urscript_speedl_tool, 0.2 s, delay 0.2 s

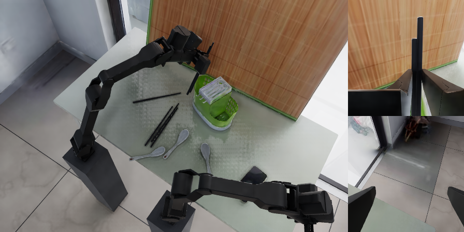R 443 932 182, 73 67 -13, -18 0 -98, 86. L 122 863 799, 78 47 41, 53 -12 -84, 9. Camera 1183, 0 86 52, 100 0 0

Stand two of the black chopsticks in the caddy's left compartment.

speedl(in_tool([0.000, 0.000, 0.000, 0.00, 0.00, 0.00]), a=5) # right
rq_move(0) # right
speedl(in_tool([0.041, 0.023, 0.063, -0.07, 0.46, 0.14]), a=5) # left
rq_move(255) # left
